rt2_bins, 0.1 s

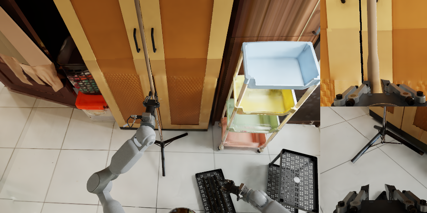R 400 -210 337, 45 65 -62, 82 -57 0, 28. L 765 173 840, 100 -4 -3, -4 -100 -1, 18. Camera -6 -2 1839, 55 11 -83, 7 -99 -9

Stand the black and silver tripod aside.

0 128 128 128 128 128 128 179 126 107 128 128 128 128 255
